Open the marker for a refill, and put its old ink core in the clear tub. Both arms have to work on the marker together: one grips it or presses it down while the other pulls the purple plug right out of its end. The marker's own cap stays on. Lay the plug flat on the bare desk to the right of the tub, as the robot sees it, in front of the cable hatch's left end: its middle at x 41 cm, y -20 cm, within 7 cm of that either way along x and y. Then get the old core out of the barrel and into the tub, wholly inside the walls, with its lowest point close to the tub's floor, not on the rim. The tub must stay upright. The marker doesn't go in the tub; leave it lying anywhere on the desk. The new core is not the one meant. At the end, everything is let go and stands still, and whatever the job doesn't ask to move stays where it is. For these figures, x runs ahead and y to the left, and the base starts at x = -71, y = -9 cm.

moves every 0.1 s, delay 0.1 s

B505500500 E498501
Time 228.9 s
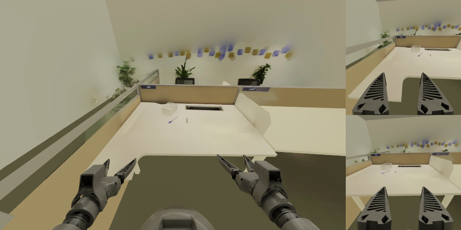C533 R571612329497532595600503502119e552562166 L438614325496534594600501504118e443556162 E500533

B510500500
B515499500
B519499500
B521499500
B522499500
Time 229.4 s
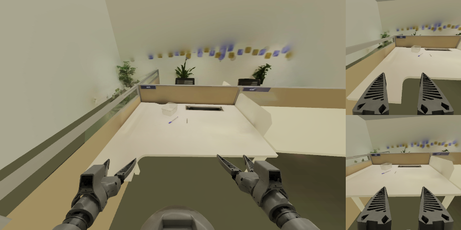C533 R571612329497532595600503502119e552562167 L438614325496534594600501504118e443556163 E500533

B522498500
B522498500
B522498500
B522497500
B522497500
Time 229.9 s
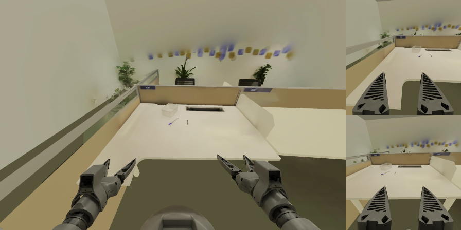C533 R571617326498532595600503501119e551566164 L439619324497534594600501503118e442561161 E500533

B522497500
B522497500
B522497500
B522497500
B522496500
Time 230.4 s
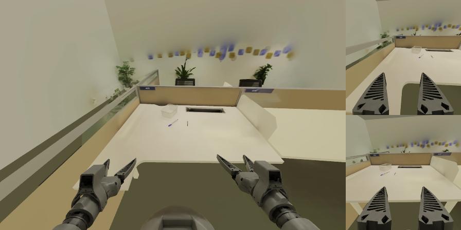C533 R565616328499532595600503500119e543565166 L432618326498534594600501502118e434560164 E500533

B522496500
B522496500
B522497500
B522497500
B522497500
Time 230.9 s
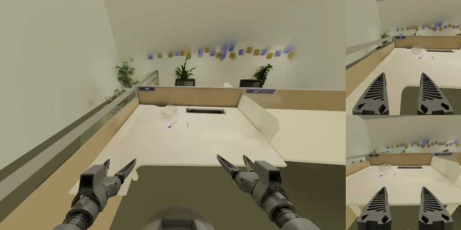C532 R570612330499532595600503500119e549561167 L437614328497534594600501503118e440556165 E500533

B522497500
B522497500
B522497500
B522497500
B522496500
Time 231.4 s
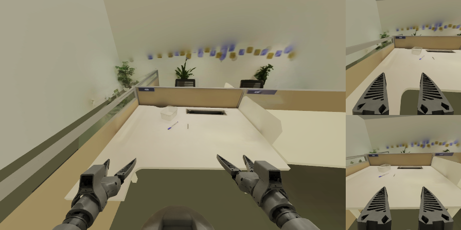C532 R571611329498532595600503501119e550561167 L438613327497534594600501503118e440555164 E500533

B522496500
B522496500
B522497500
B522497500
B522497500
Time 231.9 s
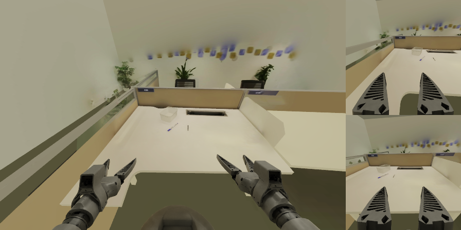C533 R571613327498532595600503501119e552563164 L439615323496534594600501504118e443557161 E500533

B522497500
B522497500
B522497500
B522497500
B522496500
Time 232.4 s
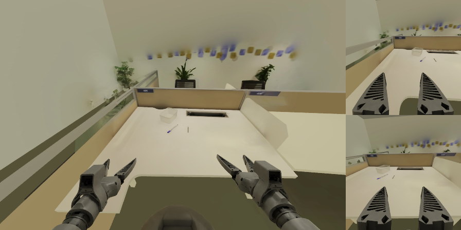C533 R570613325498532595600503501119e550563162 L437615321496534594600501504118e441557159 E500533

B522496500
B522496500
B522497500
B522497500
B522497500
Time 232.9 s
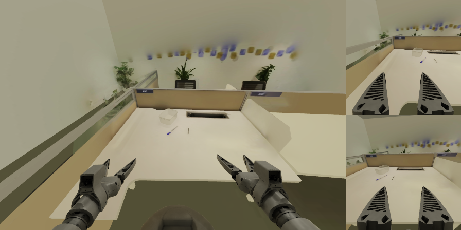C532 R570613331498532595600503501119e551563168 L438615328497534594600501503118e441557165 E500533

B522497500
B522497500
B522497500
B522496500
B522496500
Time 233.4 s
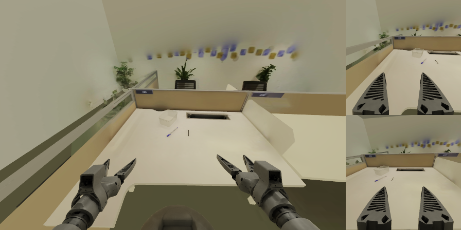C533 R573615331498532595600503501119e553564168 L440616328497534594600501503118e443559166 E500533

B522496500
B522497500
B522497500
B522497500
B522497500
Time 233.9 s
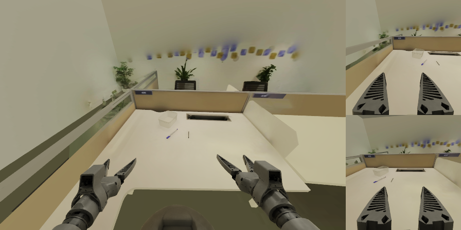C533 R572614330498532595600503501119e552563167 L439615327497534594600501503118e443558164 E500533

B522497500
B522497500
B522496500
B522496500
B522496500
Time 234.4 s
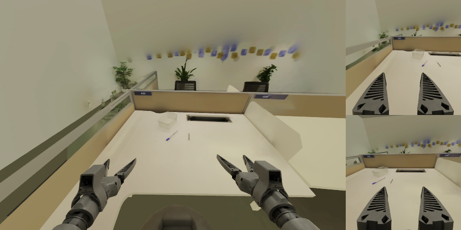C532 R571611333496532595600503503119e555560170 L439612327495534594600501505118e445555165 E500533

B522497500
B522497500
B522497500
B522497500
B522497500
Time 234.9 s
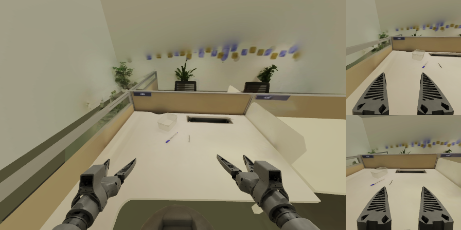C533 R576609332497532595600503502119e558559169 L443611327496534594600501504118e448553164 E500533

B522497500
B522497500
B522496500
B522496500
B522496500
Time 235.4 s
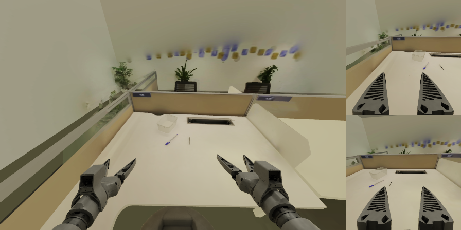C533 R573614330498532595600503501119e553564167 L440616327497534594600501503118e443558164 E500533

B522497500
B522497500
B522497500
B522497500
B522497500
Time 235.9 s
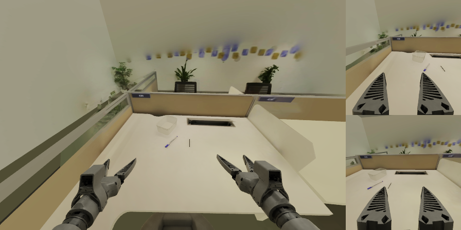C533 R576613333497532595600503502119e557562170 L443615329496534594600501504118e448557166 E500533

B522497500
B522496500
B522496500
B522496500
B522497500
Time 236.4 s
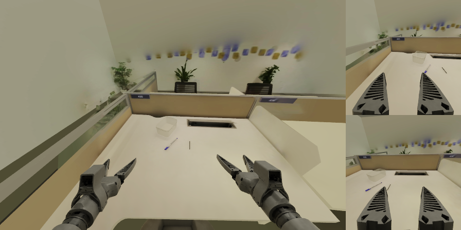C532 R568608330499532595600503500119e547558168 L435610328497534594600501502118e437552165 E500533

B522497500
B522497500
B522497500
B522497500
B522497500
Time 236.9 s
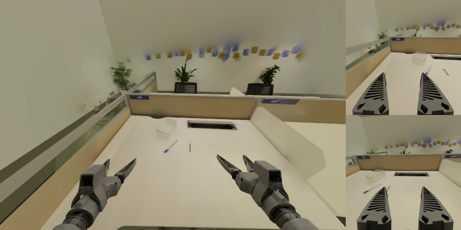C533 R571613330498532595600503501119e551562168 L439614327497534594600501503118e442557165 E500533

B522496500
B522496500
B522496500
B522497500
B522497500
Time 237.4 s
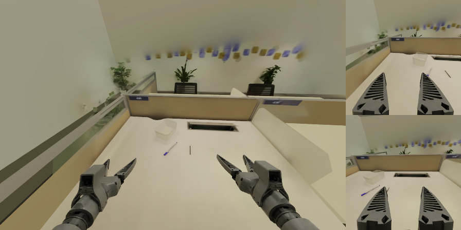C533 R570612329498532595600503501119e551562167 L438614326497534594600501503118e441556163 E500533

B522497500
B522497500
B522497500
B522497500
B522496500
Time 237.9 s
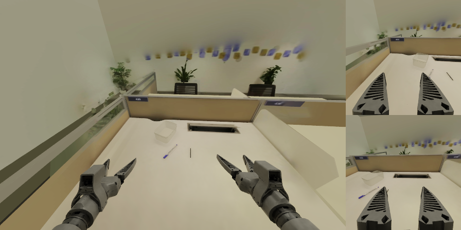C533 R572608328497532595600503502119e554557165 L440609324496534594600501504118e444552162 E500533

B522496500
B517497500
B513497500
B508498500
B505498500
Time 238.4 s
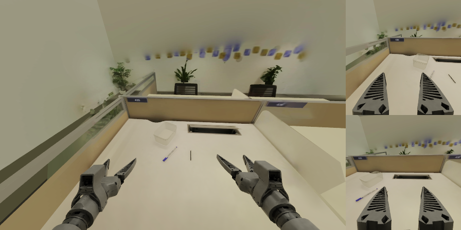C533 R573612328498532595600503501119e554562165 L440614325497534594600501503118e444557162 E500533

hold
hold
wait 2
R496502505500496497500 L505505507497502500500
R493504509499492493500 L510510514493503501500
R490507514498488490489 L515511523491505501489
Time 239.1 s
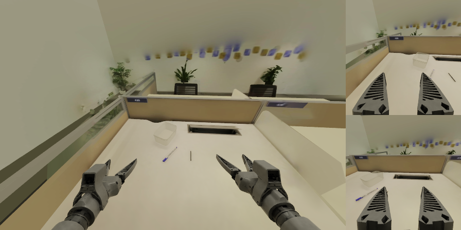C533 R572613329495532595600501505119e556564166 L441617326498538593600501502118e443561165 E500533

R487507518498486489489 L517512529489506501489
R491503513500491493500 L510504521494504501495
R491503513500491492493 L513503523494504501493
R489507515499487489493 L517512525490505501493
R492504511499491493500 L512504521495504500500
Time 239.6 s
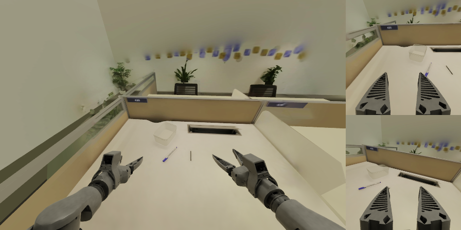C533 R567617335483536591596485524101e568575172 L448625335504554584600502494102e435585183 E500533

R492504512499491492493 L511500523496504501492
R490507516499487489493 L516513522495506501492
R493503512500491492500 L511507518493504501500e435495552
R493503512499491492493 L511507516489504502493e416483576
R489507515498487490493 L511512517485505504493e401465597
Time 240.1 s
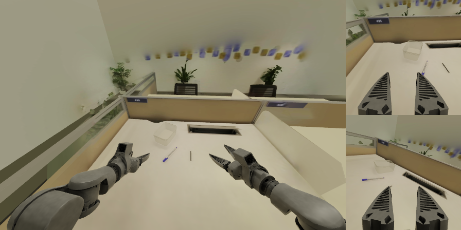C533 R562620341473542587587473540090e583583182 L456629344511559580599501486090e424597208 E500533

R489507520499485487489 L514516519481508506490e363402627
R489507520499485487493 L513518522478509508494e358350658
R488507520499485487490 L506525520475508511491e378335671
R488506521499485487493 L480540516470503516494e412336668
R493503513499491492489 L436545514472492520491e442355628
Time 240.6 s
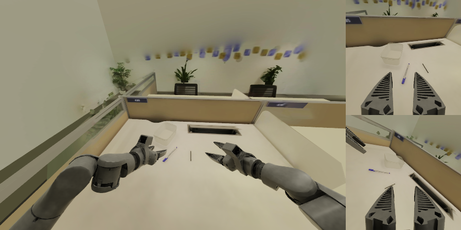C533 R556624348461551577567459562071e600589198 L488628349534562570592494460074e398583237 E500533

R500499506500497497493 L404535522479484521494e464382581
L404514528489482517500e480417540
R495504508500494495500 L451497534496493511500e498453536
R490507515499488490500 L505505520493504506500
R488506520499485487493 L520499528494508505493
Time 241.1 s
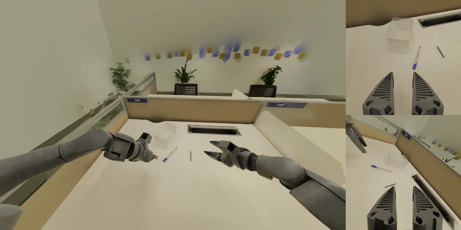C533 R553627352458556571556455569061e608589210 L471645349516585550594502466067e387550271 E500533

R490505521499485486493 L523493535495508504493e526482558
R491505522499485486489 L525495532495509504491
R493504523500485487493 L527500525493509504494
R493501525501485487489 L528508516491509504491
R491501524500485487493 L528509515491509504494
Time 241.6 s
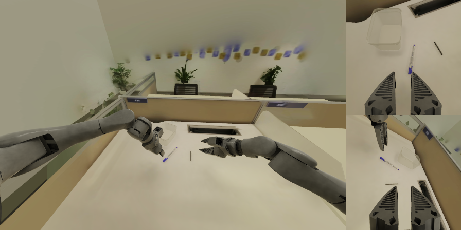C533 R546633359454569556525449582044e621584234 L482650358515593534588504452053e401545296 E500533

R498494520502492492500 L519505509495505501500e526482527
R499491521503493493493 L517504507495505501494e526478524
R494502514500491492493 L515500517496505502494
R495497518501491492500 L516502515496505503500
R498492516502495496500 L510502507497503502500
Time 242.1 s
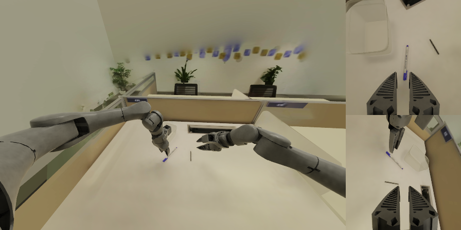C533 R543636365456577547502449586031e623580251 L490654361514597521582501443043e416540309 E500533

R497494512501496497493 L508502505498503501493e520482512
R496501507500495496493 L508504505497503501493e522479513
R496498509500495497500 L509496515499502501500
R496498507500496497500 L507498511
R497499506501497497500 L505502504499502501500
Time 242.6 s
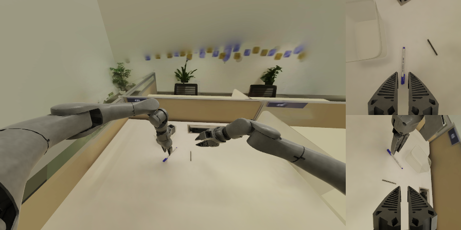C533 R542636369457580543491449586024e622579259 L495656363513598515579499439036e427534315 E500533

R496499506501497498500 L504503503498502501500e517489506
R497500505500497498500 L504502503498502501500e519486507
R497500505500497498500 L507497511500501501500
R498499504500497498500 L505498509
R498499502 L502500503
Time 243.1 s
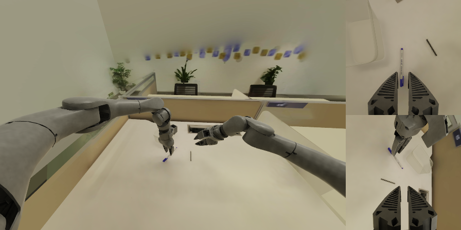C533 R541636371459581541485449585024e620580263 L497658364512599511578498437036e434531318 E500533

hold
L499500502
L499500502
L499500502
hold
hold
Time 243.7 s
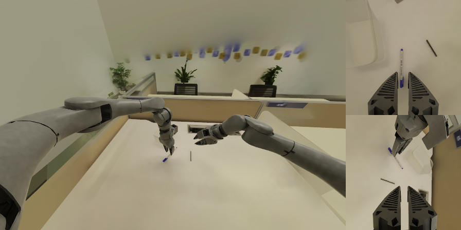C533 R540636371459581541484449585024e620580264 L497658364511599511578498437036e435531318 E500533

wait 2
L499502500
L498504500
L498504500
L498506499e504494501
L498507500e505493501
L502501505
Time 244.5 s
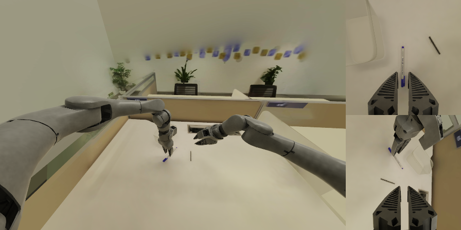C533 R540636371459581541484449585024e620580264 L495660364510599511577499437036e436531318 E500533

L502501503
L500504502500501500495
L500505501500501500495
L499507499
L499506498e503496501
